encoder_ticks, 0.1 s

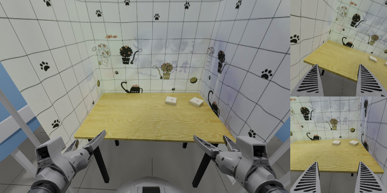R joints -144 5 8 -167 6 -24 8, 212 -247 184, 93 3 -36, 2 -100 -4, 119. L joints 140 -18 -9 -167 -16 30 -11, 218 265 184, 94 2 -34, 13 -94 31, 118. Base. Camera -122 26 596, 85 0 -52, 0 -100 -1
411,2100,2138,148,2113,1772,2136,119,3644,1840,1943,147,1864,2391,1919,118,0,0,2048

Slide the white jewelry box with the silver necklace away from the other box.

411,2100,2138,148,2113,1772,2136,119,3644,1840,1943,147,1864,2391,1919,118,10,2,2048
